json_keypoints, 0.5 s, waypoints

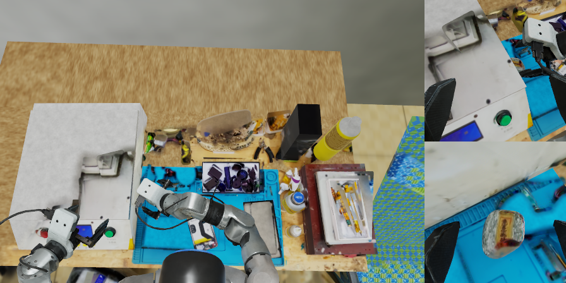R 255 169 51, 31 60 -74, 89 -46 0, 82. L 166 278 239, 73 -33 -60, -39 -92 3, 82. Camera 78 -22 1034, 34 1 -94, 3 -100 0
{"right": {"points": [217.9, 96.9, 140.1, 209.3, 192.0, 51.3, 300.1, 145.2, 51.0]}, "left": {"points": [77.8, 317.7, 310.5, 145.5, 231.3, 240.0, 185.5, 325.3, 237.4]}}

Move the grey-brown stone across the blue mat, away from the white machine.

{"right": {"points": [217.0, 96.9, 107.6, 208.6, 191.5, 18.2, 299.0, 143.7, 17.6]}, "left": {"points": [77.8, 317.7, 310.5, 145.5, 231.4, 240.0, 185.5, 325.3, 237.4]}}
